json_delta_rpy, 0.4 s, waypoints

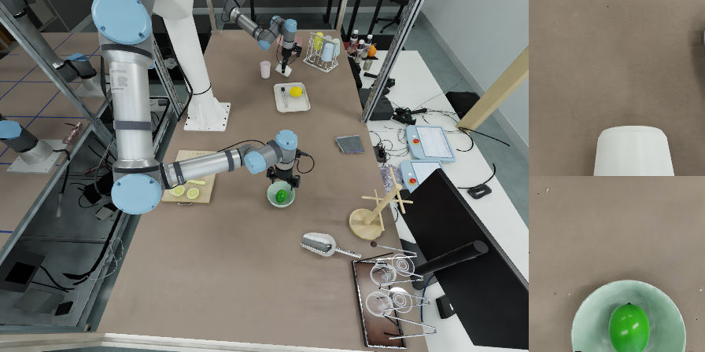R 480 -592 119, 0 0 -100, 93 -36 0, 88. L 485 454 57, -10 3 -99, -19 -98 -1, 69. Camera 448 -1142 1009, -5 56 -83, 100 5 -3

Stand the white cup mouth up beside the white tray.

{"right": {"position": {"x": 0.7, "y": -0.5, "z": 1.0}, "rotation": {"roll": -0.1, "pitch": 0.0, "yaw": -0.3}}, "left": {"position": {"x": 0.0, "y": 0.0, "z": 8.0}, "rotation": {"roll": 4.5, "pitch": 23.7, "yaw": 1.2}, "grip": 0.32}}
